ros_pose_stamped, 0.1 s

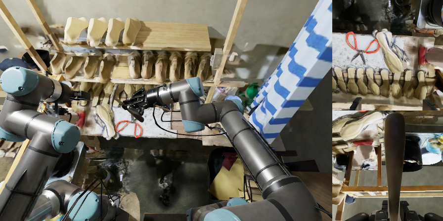R 366 163 400, 0 91 -41, -100 2 4, 21. L 377 362 423, 49 0 -87, 0 100 0, 88. Camera -91 -33 1047, 56 4 -83, 4 -100 -1
right_pose: {position: {x: 0.3663, y: 0.1627, z: 0.4002}, orientation: {x: -0.579, y: 0.606, z: 0.393, w: 0.378}}
right_gripper: {position: 0.0207}
left_pose: {position: {x: 0.3769, y: 0.3621, z: 0.4228}, orientation: {x: -0.002, y: 0.967, z: -0.001, w: 0.253}}
left_gripper: {position: 0.0876}

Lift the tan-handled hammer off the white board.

right_pose: {position: {x: 0.3628, y: 0.1626, z: 0.4079}, orientation: {x: -0.587, y: 0.590, z: 0.393, w: 0.391}}
right_gripper: {position: 0.0001}
